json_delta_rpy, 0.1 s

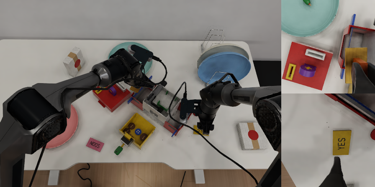R 272 -248 79, -1 -15 -99, 99 -16 1, 55. L 390 -4 160, 28 -14 -95, -45 -89 0, 10. Camera -2 1 854, 44 -2 -90, -1 -100 2

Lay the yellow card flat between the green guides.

{"right": {"position": {"x": -2.4, "y": -0.8, "z": -1.2}, "rotation": {"roll": -0.3, "pitch": 0.2, "yaw": 0.6}, "grip": 0.56}, "left": {"grip": 0.00}}
